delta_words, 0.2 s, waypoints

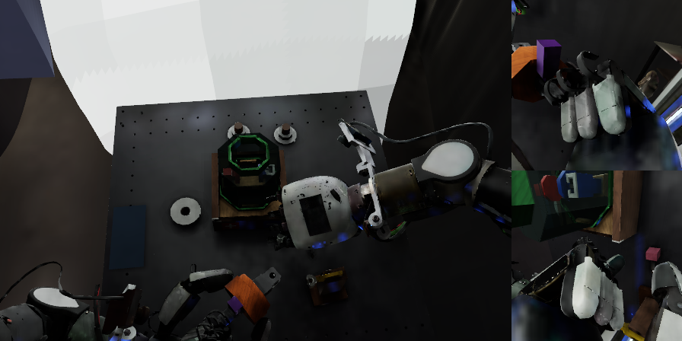R 82 640 267, -2 97 -23, 99 5 13, 35, tips 40 100 67, 43 40 73, 23 74 2, 36 73 -13, 47 71 -29. L -17 556 132, 74 13 66, 65 9 -75, 55, tips 33 -112 79, 31 -30 82, 25 -73 17, 41 -70 5, 56 -67 -8. Camera 690, 0 86 50, 100 0 0

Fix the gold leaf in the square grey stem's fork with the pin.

R right 0 close 3t500501500i500500500 L left 1 down 18 near 5 tipnear 2 cw 3 tipright 1 close 43t500499500i500500500
